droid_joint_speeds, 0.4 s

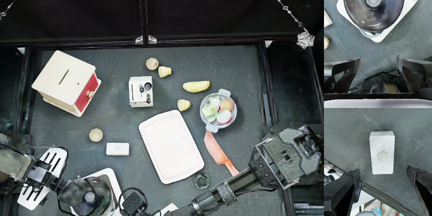R joints 26 31 -13 0 71 73, -225 -26 60, -1 1 -100, 68 -73 -1, 62. L joints -22 -21 34 1 76 4, -83 252 154, 1 1 -100, -88 47 0, 62. Camera -215 -23 1007, 36 -2 -93, -4 -100 1

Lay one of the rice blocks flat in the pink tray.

[0.07, 0.02, 0.10, -0.20, -0.16, 0.10, 0.00, 0.00, 0.00, 0.00, 0.00, 0.00, 0.00, 0.00]
